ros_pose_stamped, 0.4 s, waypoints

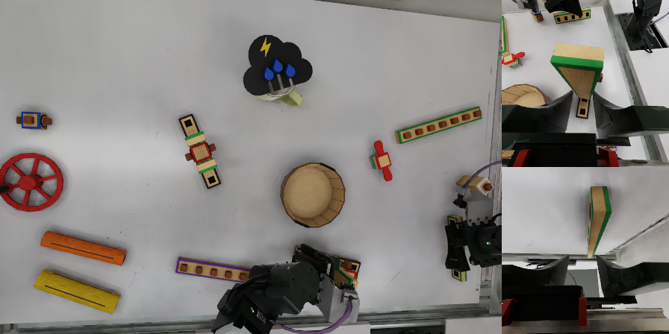R 214 -410 48, -34 -6 -94, 15 -99 1, 60. L 213 -67 78, -8 -93 -35, -99 10 -2, 40. Camera 449 208 702, -5 -17 -98, 4 -99 16
right_pose: {position: {x: 0.2140, y: -0.4101, z: 0.0481}, orientation: {x: 0.982, y: 0.074, z: -0.173, w: 0.017}}
right_gripper: {position: 0.0597}
left_pose: {position: {x: 0.2128, y: -0.0665, z: 0.0776}, orientation: {x: 0.546, y: -0.613, z: 0.391, w: 0.417}}
left_gripper: {position: 0.0400}

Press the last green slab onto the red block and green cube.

right_pose: {position: {x: 0.2149, y: -0.4122, z: 0.0340}, orientation: {x: 0.981, y: 0.078, z: -0.176, w: 0.016}}
left_pose: {position: {x: 0.2119, y: -0.0674, z: 0.0756}, orientation: {x: 0.553, y: -0.611, z: 0.385, w: 0.415}}
left_gripper: {position: 0.0195}
